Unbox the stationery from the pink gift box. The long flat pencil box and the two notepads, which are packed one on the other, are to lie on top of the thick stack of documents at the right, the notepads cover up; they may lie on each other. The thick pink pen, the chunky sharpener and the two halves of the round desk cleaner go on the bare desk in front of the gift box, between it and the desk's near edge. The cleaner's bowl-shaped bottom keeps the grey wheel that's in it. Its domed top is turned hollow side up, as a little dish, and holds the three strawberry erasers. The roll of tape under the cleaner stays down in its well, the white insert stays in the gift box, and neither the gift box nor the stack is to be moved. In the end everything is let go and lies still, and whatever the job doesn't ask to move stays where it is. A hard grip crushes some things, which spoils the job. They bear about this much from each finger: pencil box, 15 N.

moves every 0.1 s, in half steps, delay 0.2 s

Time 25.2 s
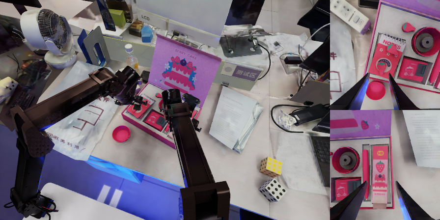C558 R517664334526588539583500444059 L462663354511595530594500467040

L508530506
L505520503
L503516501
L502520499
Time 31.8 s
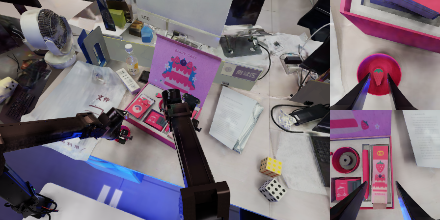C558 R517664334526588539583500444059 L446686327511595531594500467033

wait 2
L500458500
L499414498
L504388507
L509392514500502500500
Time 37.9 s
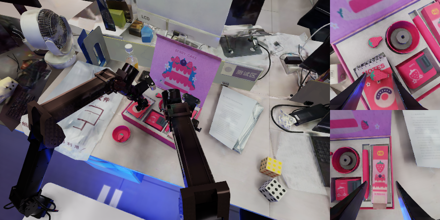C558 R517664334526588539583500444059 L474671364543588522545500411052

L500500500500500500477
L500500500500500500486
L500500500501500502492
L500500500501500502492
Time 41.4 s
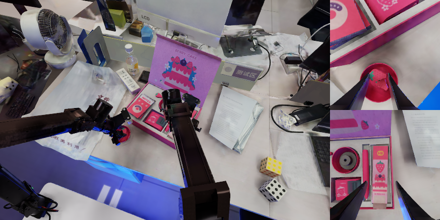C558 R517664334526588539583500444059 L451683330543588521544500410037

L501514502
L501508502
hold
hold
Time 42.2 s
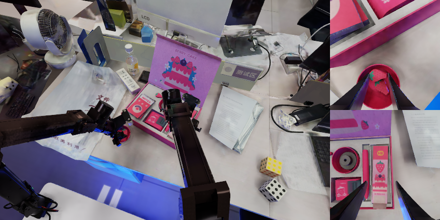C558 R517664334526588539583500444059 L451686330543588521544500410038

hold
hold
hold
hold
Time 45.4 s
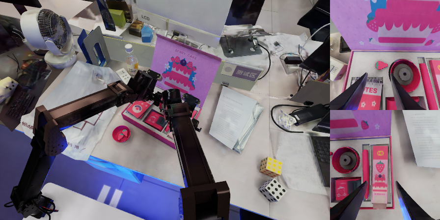C558 R517664334526588539583500444059 L487666371537574557584500446048

L499494504
L499494503
L499494503
L499494504
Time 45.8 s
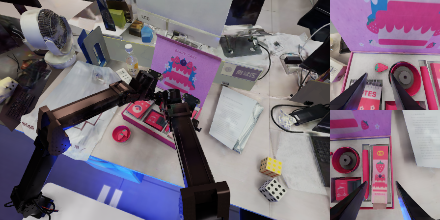C558 R517664334526588539583500444059 L487666373536573558585500447048

L499494504
L499494503
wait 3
L507510508
L513520515
L513526515
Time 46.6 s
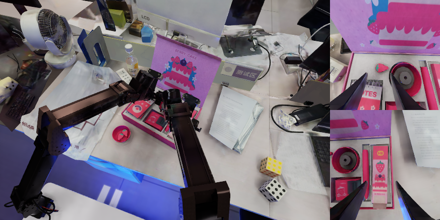C558 R517664334526588539583500444059 L487666373535573559585500448048

L510526511
L507514508
L504512505
L501514504
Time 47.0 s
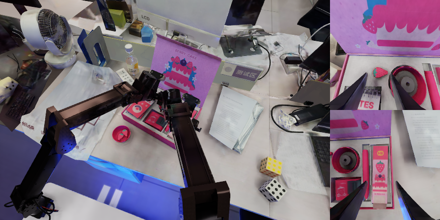C558 R517664334526588539583500444059 L489670375535573559585500448048

L501518504
L501522504
L501524504
L501518502
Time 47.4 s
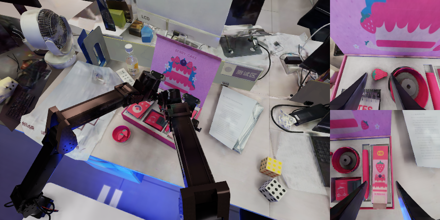C558 R517664334526588539583500444059 L490671376536572559585500448048

L498510501
L498508501
L498508501
L499506498
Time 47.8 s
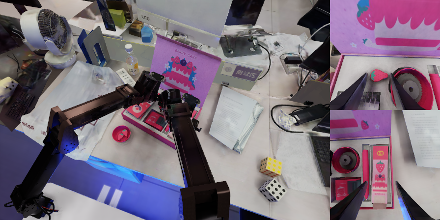C558 R517664334526588539583500444059 L490673376536572559585500448048

L499506498
L499506498
L500506500
L499506498
L499504498
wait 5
L499502498498502501481
L499502498498502501481
L500500500500500500489
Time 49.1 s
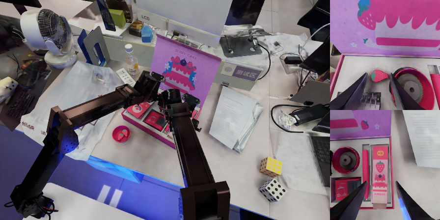C558 R517664334526588539583500444059 L490674376536572559585500448044

L499498503500500500492
L499498503500500500492
L499498503500500500492
hold
hold
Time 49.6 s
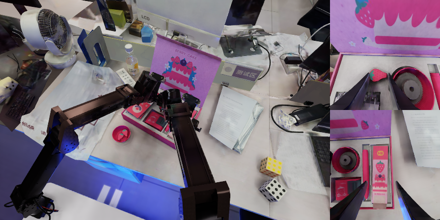C558 R517664334526588539583500444059 L490674376536573558585500448037

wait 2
L492460488
L480418477
L463426459
L458448451
L455482446
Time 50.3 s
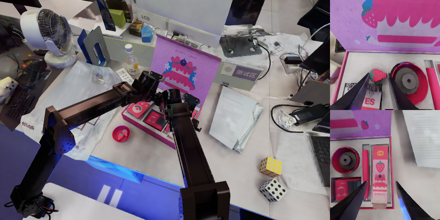C558 R517664334526588539583500444059 L487669373535575557585500448037

L474488466
L475478470506498494490
L466480461506498494490
L455484447505498496490
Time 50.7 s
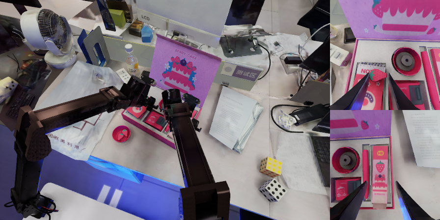C558 R517664334526588539583500444059 L479667363534575556585500447037

L475480468507498496490
L475482468506498494490
L463488459504498494490
L453490448
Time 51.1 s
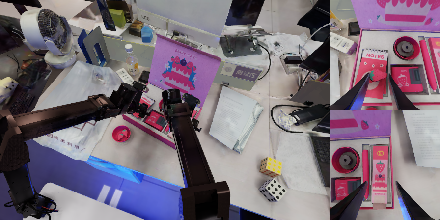C558 R517664334526588539583500444059 L471666355535575556585501447037

L473484469505498496490
L475486468507498496490
L463490459505498496490
L453492448
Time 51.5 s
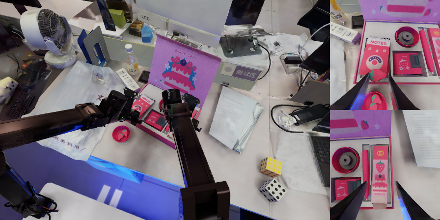C558 R517664334526588539583500444059 L464666346535575556585500447037

L471488470505498496490
L473494469505498496490
L463500459505498496490
L453504448
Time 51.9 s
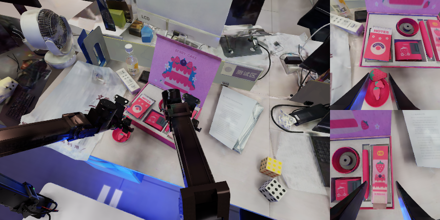C558 R517664334526588539583500444059 L456666337535575556585500447037

L473498471505498496490
L487522487505498496490
L494542496505498496490
L494548494
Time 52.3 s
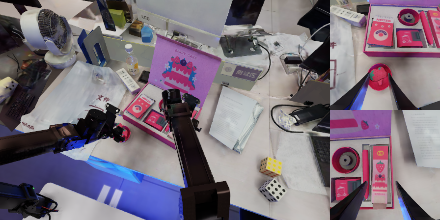C558 R517664334526588539583500444059 L449669329535574557585501447037

L500524500
L504516505504498494490
L504518507
L501524504
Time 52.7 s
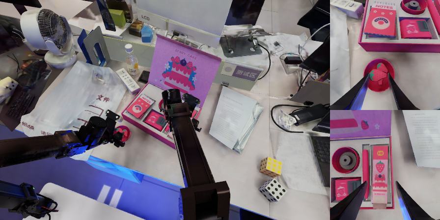C558 R517664334526588539583500444059 L448677328535574557585501447037

L504514505
L504510505
L504510505
L503510503
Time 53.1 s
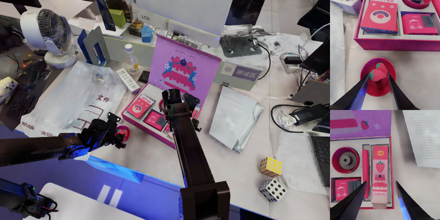C558 R517664334526588539583500444059 L448681328536574557585500447037

L503510503
L503510503
L503510503
L503502503
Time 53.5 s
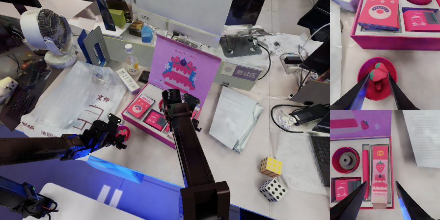C558 R517664334526588539583500444059 L448684328536574557585500447037

L503498503
L503496503
L503496503
L501496502
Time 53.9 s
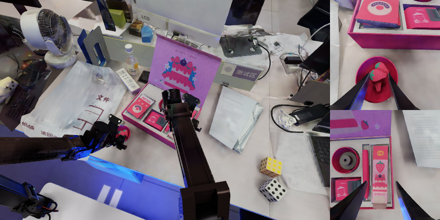C558 R517664334526588539583500444059 L448685328536574557585500447037

L503496503
hold
hold
hold
hold
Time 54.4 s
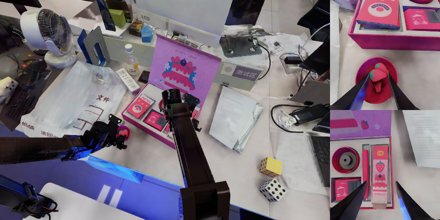C558 R517664334526588539583500444059 L448685328536573558585500447037

hold
L498500501501500502514
L498500501501500502511
L498500501501500502507
hold
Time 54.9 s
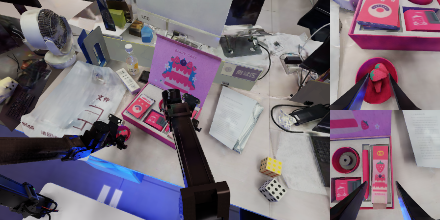C558 R517664334526588539583500444059 L448685328536573558585500447043

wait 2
L499470498
L499440498
L500428500
L489432499
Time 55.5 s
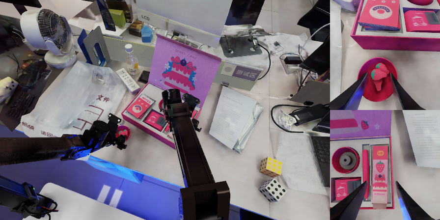C558 R517664334526588539583500444059 L448682328536573558585500448047

L478434497
L478436499
R499516504 L463450504500504500500
R499532511 L447462505501508497500
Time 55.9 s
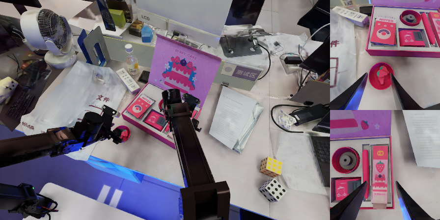C558 R517664334526588539583500444059 L446667329536572559586500448047

R498540513499502498500 L444468508503508497500
R499536511 L444474508504510499500
R501528508 L440478509504512499500
R500522506 L440480509504512499500
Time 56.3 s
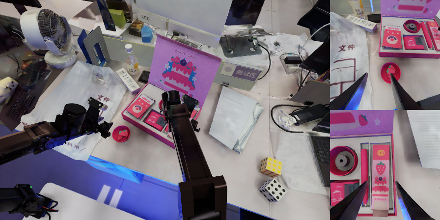C558 R517669335526588539583500444059 L436659332538570560585500447047

R499524504 L442478509506512498500
R499524504 L441478507505512496500
R501524502 L447480507503510497500
R501516502 L471488501502510499500
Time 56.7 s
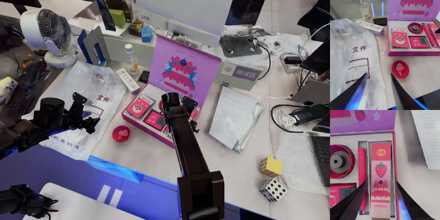C558 R516673336527588539583500444059 L424654335541568561583500445047

R501508502 L479490501502510499500
R501504502 L478486503503508497500
R500504500 L476484504503506497500
L482486502503508497500
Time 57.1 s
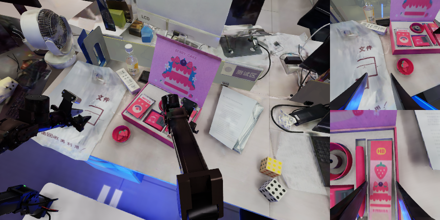C558 R516675336527588539583500444059 L416653337543567561582500442047

L488488502503508497500
L492490501501506497500
L494488500501506497500
L492490501501506497500
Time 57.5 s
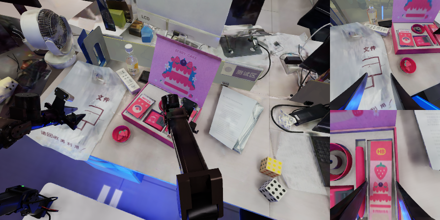C558 R516675337527588539583500444059 L411651338544566561581500441047

L492490501503506497500
L496492499503506497500
L501494497
L506494498
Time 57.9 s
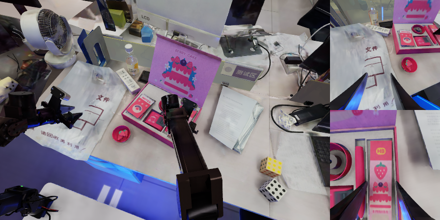C558 R516675337527588539582500443059 L408650338545565561580500441047

L508496497
L508496497
L506496498
L504496499
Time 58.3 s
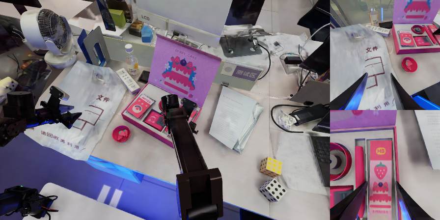C558 R516675336527588539582500443059 L408650338546564561580500440047

L504496499
hold
hold
hold
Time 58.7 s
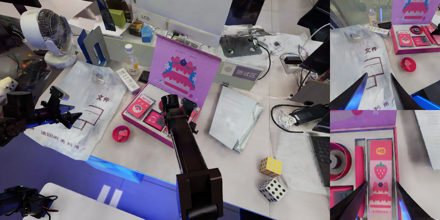C558 R516675336527588539582500443059 L409649338547564561579500439047

hold
R500500500500500500495
R500500500500500500495
R500500500500500500492
R500500500500500500492
R500500500500500500492
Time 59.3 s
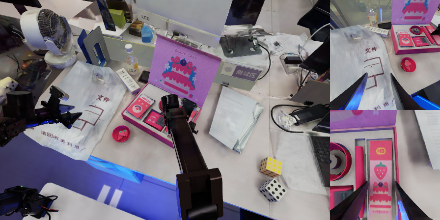C558 R516675336527588539582500443053 L409649338547564561579500439047

R500500500501500502492
R500500500501500502493
R500500500501500502495
R500500500500500500495
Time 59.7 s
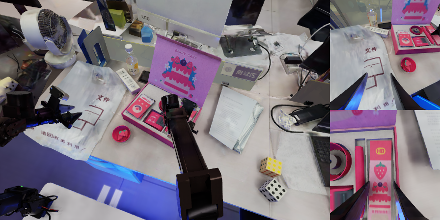C558 R516675336527588539582500443047 L409649338547564561579500439047

R500500500500500500506
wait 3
R505468496
R509436495
R534438482499498503500
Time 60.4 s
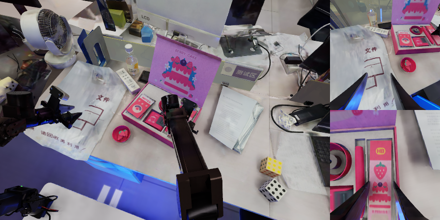C558 R517675336527588539582499443047 L409649338547564561579500439047

R556458473499494503500
R561482469498494501500
R562490471498492501500
R559488474501490502500
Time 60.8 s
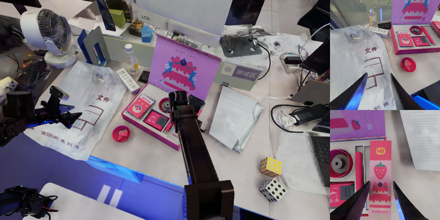C558 R524667333526589538582500443047 L409649338547564561579500439047

R565488474503490503500
R570490483503490501500
R571490493503488501500
R571490498501488502500
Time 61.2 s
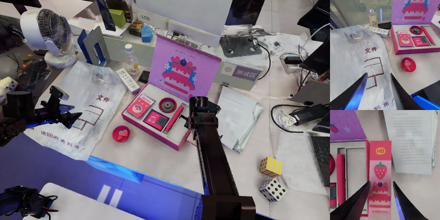C558 R537666327523589538584502445047 L409649338547564561579500439047

R566492516501488502500
R561494537501488502500
R554500543499486503500
R545506548497488503500
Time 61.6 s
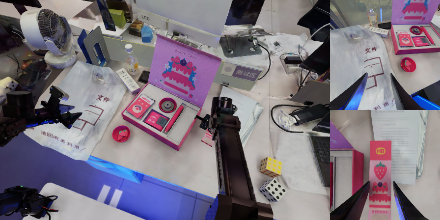C558 R551665328520589540586504449047 L409649338547564561579500439047

R538504557499490503500
R532504563499490503500
R530512558497490503500
R524518547497490503500
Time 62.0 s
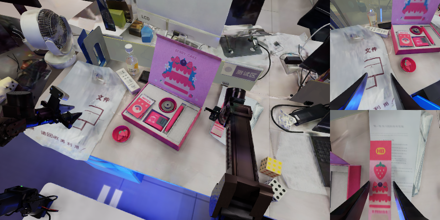C558 R560666339517590541588505453047 L409649338547564561579500439047

R518520534497492503500
R509512520497494503500
R501514510
R497518503
